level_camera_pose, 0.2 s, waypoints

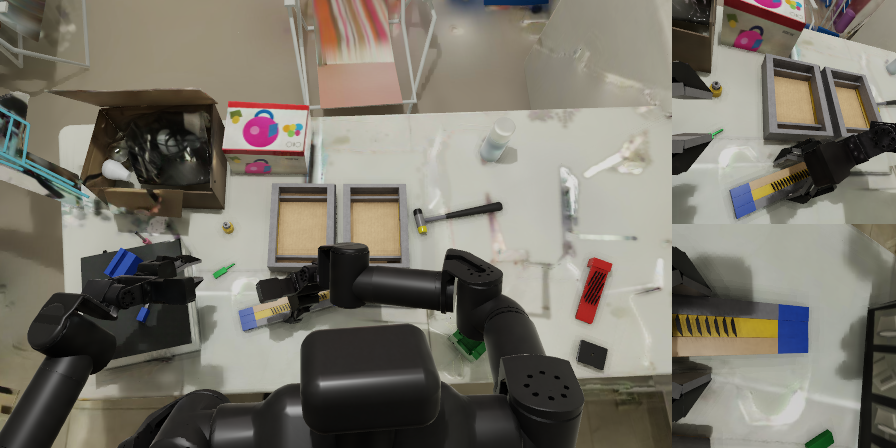R -144 1291 244, -47 87 -16, -30 1 95, 66. L -312 1074 274, 45 79 42, 7 43 -90, 30. Camera 1308, -1 94 33, 100 1 0
R464823311453587484470501595066 L422768319545579542507543410030

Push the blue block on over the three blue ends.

R465822310453587485470501595050
